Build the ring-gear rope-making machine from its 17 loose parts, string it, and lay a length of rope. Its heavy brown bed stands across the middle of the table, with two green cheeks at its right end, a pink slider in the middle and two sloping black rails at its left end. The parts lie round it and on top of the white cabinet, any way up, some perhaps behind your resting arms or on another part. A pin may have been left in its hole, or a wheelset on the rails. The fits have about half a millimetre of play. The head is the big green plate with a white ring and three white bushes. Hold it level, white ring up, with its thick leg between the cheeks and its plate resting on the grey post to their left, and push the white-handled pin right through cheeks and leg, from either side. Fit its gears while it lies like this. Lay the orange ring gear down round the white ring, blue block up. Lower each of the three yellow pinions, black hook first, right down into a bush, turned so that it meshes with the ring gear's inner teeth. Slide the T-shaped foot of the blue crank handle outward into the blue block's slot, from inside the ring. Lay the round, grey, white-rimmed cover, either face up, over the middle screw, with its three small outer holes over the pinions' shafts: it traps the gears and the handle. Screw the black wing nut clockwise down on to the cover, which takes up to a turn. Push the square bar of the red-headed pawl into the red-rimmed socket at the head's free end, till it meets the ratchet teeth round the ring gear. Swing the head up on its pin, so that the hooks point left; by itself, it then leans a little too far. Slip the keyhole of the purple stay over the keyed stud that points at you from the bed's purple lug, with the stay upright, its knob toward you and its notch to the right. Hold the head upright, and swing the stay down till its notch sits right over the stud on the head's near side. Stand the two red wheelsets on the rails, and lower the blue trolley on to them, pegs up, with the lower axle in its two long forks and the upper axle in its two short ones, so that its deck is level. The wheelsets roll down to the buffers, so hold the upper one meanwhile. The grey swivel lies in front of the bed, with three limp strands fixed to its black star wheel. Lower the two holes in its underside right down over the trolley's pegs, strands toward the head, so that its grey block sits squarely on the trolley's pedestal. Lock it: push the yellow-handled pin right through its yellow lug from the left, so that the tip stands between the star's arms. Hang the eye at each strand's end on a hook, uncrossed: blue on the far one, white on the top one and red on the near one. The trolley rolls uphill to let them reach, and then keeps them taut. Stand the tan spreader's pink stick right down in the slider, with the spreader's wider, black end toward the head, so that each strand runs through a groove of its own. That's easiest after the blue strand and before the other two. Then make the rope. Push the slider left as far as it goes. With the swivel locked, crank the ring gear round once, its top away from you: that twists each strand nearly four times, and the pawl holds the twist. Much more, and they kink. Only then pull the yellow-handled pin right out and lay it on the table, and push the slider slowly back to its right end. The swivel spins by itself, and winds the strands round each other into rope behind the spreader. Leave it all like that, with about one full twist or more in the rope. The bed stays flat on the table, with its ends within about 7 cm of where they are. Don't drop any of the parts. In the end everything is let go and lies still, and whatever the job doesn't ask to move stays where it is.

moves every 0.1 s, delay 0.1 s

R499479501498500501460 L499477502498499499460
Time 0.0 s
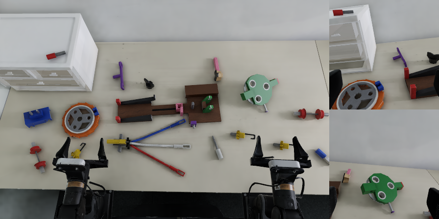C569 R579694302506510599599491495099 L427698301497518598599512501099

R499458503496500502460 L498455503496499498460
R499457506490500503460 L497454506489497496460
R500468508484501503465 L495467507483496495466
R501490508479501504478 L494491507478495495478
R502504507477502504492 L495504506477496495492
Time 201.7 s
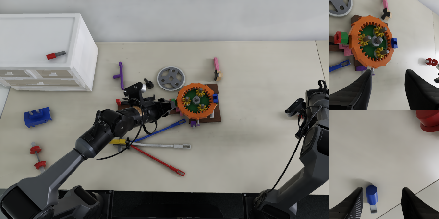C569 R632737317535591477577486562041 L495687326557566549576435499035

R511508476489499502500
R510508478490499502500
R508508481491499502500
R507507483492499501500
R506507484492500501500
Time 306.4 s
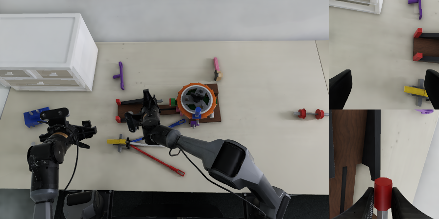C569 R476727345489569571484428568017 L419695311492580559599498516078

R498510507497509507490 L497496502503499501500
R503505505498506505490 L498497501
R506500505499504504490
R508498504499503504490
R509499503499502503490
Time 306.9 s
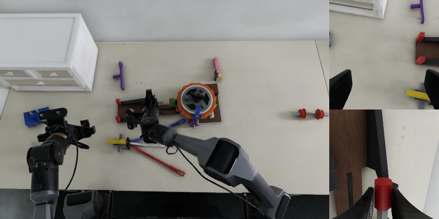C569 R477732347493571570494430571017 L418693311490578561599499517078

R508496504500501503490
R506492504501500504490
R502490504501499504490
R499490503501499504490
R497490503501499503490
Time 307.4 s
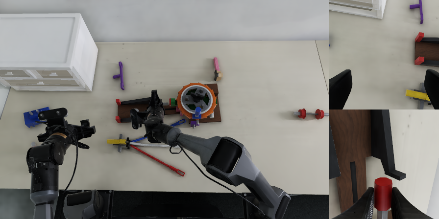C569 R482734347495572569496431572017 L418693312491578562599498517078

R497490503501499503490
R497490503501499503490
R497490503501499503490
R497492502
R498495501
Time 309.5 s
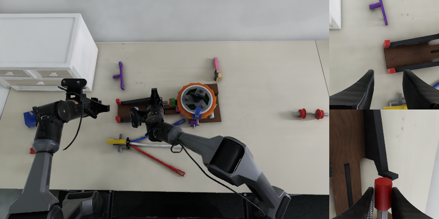C569 R481732348493571570497430571017 L433696332515586549599489489030

L530513526494514495500
L532515525494514495500
L533517525494514494500
L532517523494513494500
L533519522494513494500
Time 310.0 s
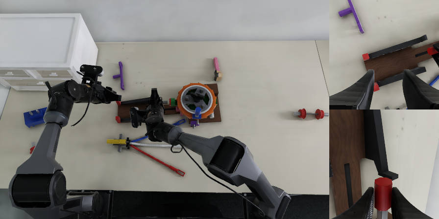C569 R481732348493571570497430571017 L444702344529587540595481474030

L533519520495513494500
L531519518495513495500
L523513511496509496500
L521511507497508496500
L519510506497507496500
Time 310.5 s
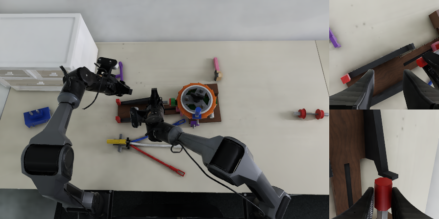C569 R481732348493571570497430571017 L453710352539587531589473463030

L519510506497507497500
L517510504497506497500
L515508502498506498500
L513506502498505498500
L513506502498505498500
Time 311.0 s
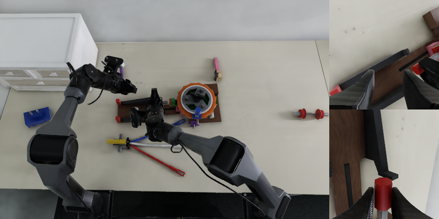C569 R481732348493571570497430571017 L458713355544586527585470458030

L512505502498505498500
L512506501497505498500
L511504500498504498500
L509503498498503498500
L508501497498503499500
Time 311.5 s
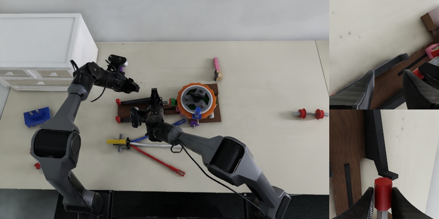C569 R481732348493571570497430571017 L460715357546585526584468456030

L507501497498502499500
L506501497498502499500
L505501497
L505501497
L505501498
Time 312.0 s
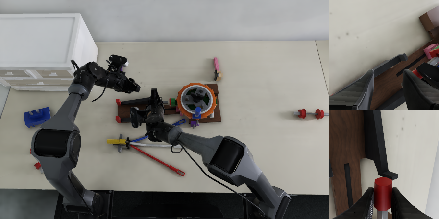C569 R481732348493571570497430571017 L461715357547585525583468455030

L503500498
hold
hold
hold
hold
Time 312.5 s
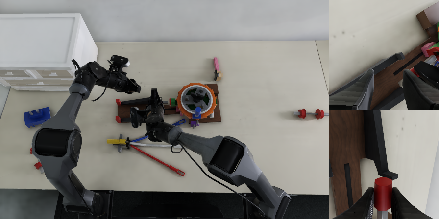C569 R481732348493571570497430571017 L462716357547585523582466454030

R502500501499501500490
R504501503499502499490
R505501503
R506501503
R508502501
R509502501
R509503500
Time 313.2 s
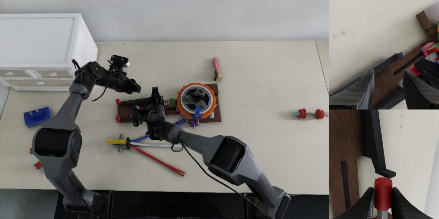C569 R482731349493572570496430571017 L462716357547585523582466454030

R509503500
R510503500
R511503501
R510502501
R507502501
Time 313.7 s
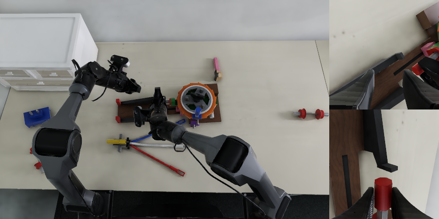C569 R484731348493572569497431572017 L462716357547585523582466454030

R505502501
R504502501
R504502501
R504502501
R503502501
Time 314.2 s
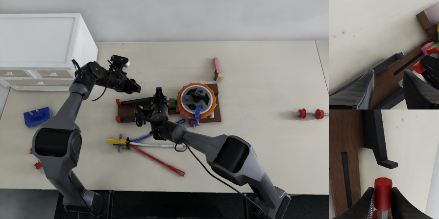C569 R485731349494572569497431572017 L462716357547585523582466454030

R502501500
R502501500
R502501500
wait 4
R502501500
R505500500
R507500500
R507500500
R507500500
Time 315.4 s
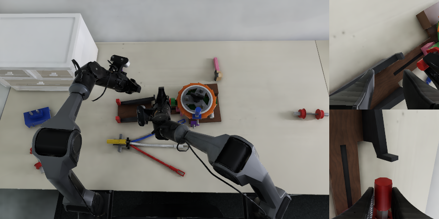C569 R488732349495572569498431572017 L462716357547585523582466454030

R506500500
R506500500
R507500500
R505500500
R504500500
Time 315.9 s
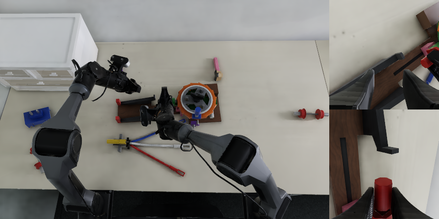C569 R490732349493572569497431572017 L462716357547585523582466454030

hold
hold
hold
R501500500500501499514
R501500500500501500512
R501500500500501500509
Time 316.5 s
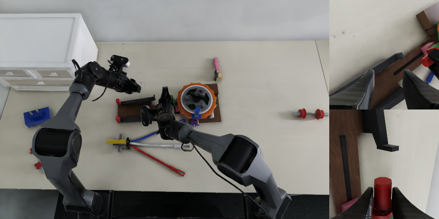C569 R491732349494572569498431572024 L462716357547585523582466454030

hold
R499500499
R498500499
R498500498
R498500499
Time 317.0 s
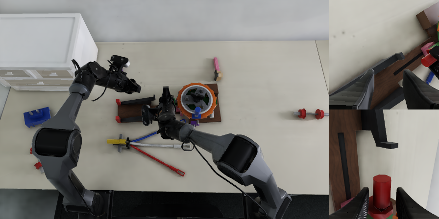C569 R492732349494572569498431572028 L462716357547585523582466454030

R498500499
R498500499
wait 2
R499491490 L494504509502494502500
R499481481500499500500 L488508517504487504500
R500469481502493499500 L482510523505482505500
R501462486504486498500 L479513525506479505500
R503462495506481497500 L478516524507479505500
R503465501508478497500 L477520523507479505500
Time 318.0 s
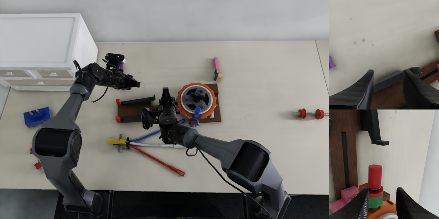C569 R492721344490570571493429570028 L457717364539585536591472469030

R503466504509477496500 L476524522507480505500
R504467505510477495500 L475527520508480505500
R505467502511477495500 L476530518509481505500
R505468500512477495500 L476532517510481505500
R506469497513477494500 L477533514512482504500
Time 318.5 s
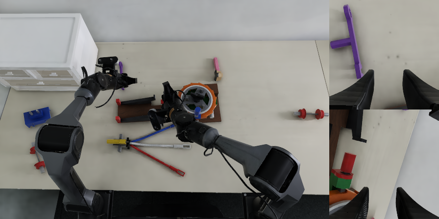C569 R494708345472563573471422556028 L448727371521582553598479494030

R506470495513478494500 L479533512513483504500
R506472492513478493500 L483530508516485502500
R506473490513478493500 L487528506518486499500
R507474488514479493500 L494516504514492498500
R508475486514479493500 L499507503508498499500
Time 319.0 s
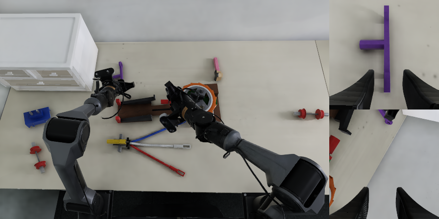C569 R497695343456553573452418531028 L439741375503572570597481514030

R508477484515480492500 L502500502504500500500
R508479482515480492500 L502499501
R508482481515481492500 L502500500
R509484479515481492500 L502501500
R509486478515481491500 L502501500
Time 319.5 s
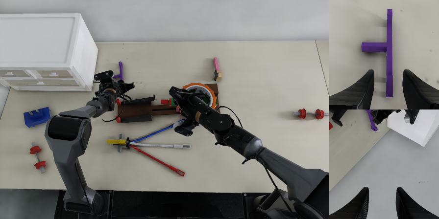C569 R500685337442544569440420500028 L439741375503568573597480516030

R509488477516482491500
R509491476516482492500
R509492475516483493500
R508493475516483492500
R508494475516484492500
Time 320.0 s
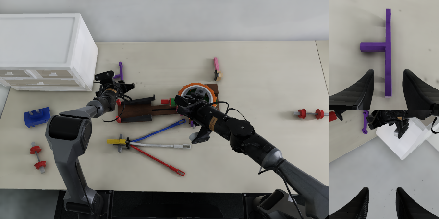C569 R504681328432538562434432469028 L440741375503568573597480515030

R508498475515484491500
R508501475516484489500
R505502482511488492500
R505506484510489492500
R505508486509490492500
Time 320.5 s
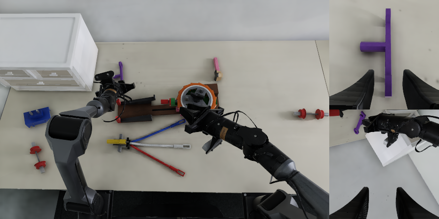C569 R507679320425535556435448445028 L440741375503568573597480515030

R505509486509490491500
R504509488508491492500
R504508490507492494500
R504508491507493494500
R504507491506493494500
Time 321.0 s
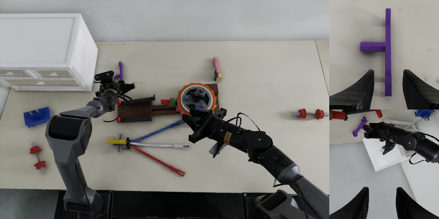C569 R509682316423537552436461434028 L440741375503568573597480515030

R503507491506493495500
R503506492504494496500
R501505494503496497500
R500503496501497499500
R500502497
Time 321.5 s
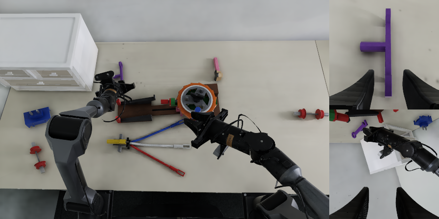C569 R510684314422539550438468428028 L440741375503568573597480515030

R500502497
R500502497
R500502498
hold
hold
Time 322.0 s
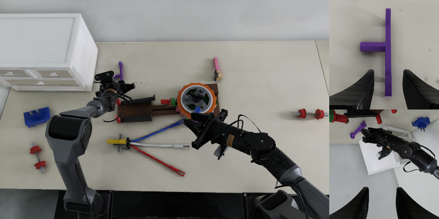C569 R510684313422539548439468427028 L440741375503568573597480515030

hold
hold
L500505506
L501510511
L501511514
